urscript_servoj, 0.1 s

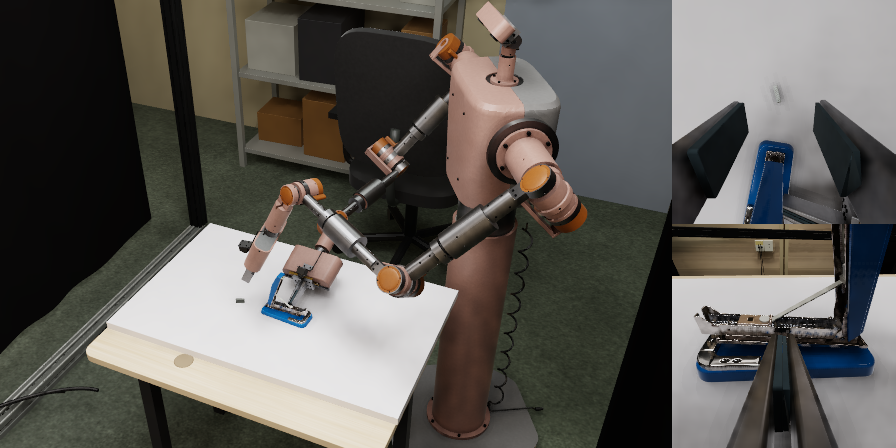R joints 131 -93 -144 -53 75 19 -48, 543 128 25, 51 79 -34, 84 -54 1, 0. L joints -138 -92 147 -74 -26 81 -34, 649 98 111, 37 -19 -91, -37 -93 4, 43. Camera 586 1622 1294, -9 -82 -56, -99 11 0
servoj([2.2938, -1.6172, -2.5171, -0.9307, 1.3172, 0.3320, -0.8330]) # right
rq_move(255) # right
servoj([-2.4002, -1.6021, 2.5578, -1.2877, -0.4616, 1.4117, -0.5979]) # left
rq_move(115) # left

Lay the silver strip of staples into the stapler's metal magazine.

servoj([2.2945, -1.6159, -2.5060, -0.9338, 1.2842, 0.3517, -0.8089]) # right
servoj([-2.4278, -1.6741, 2.6068, -1.0674, -0.4406, 1.3080, -0.6615]) # left
rq_move(117) # left
